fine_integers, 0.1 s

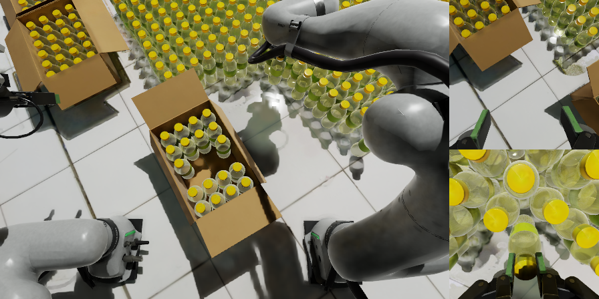R 637 -215 185, 1 -1 -100, -36 -93 0, 30. L 349 446 403, 48 1 -88, 1 -100 0, 91. Camera 59 -45 929, 28 4 -96, 1 -100 -4
63700,-21531,18465,30868,-5667,244,3005,34874,44555,40265,-30382,-166,-7815,9080

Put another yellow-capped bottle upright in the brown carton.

59555,-18785,24592,30708,-6543,-28,4,34874,44554,40268,-30382,-166,-7816,9080
